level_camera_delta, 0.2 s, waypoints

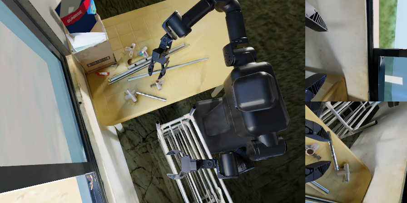R 9 1205 474, -28 70 -66, -88 9 46, 48. L 56 1193 -30, -96 28 -2, -3 -2 100, 94. Camera 1382, 0 97 25, 100 0 0

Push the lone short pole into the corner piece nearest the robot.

R481490478482516503501
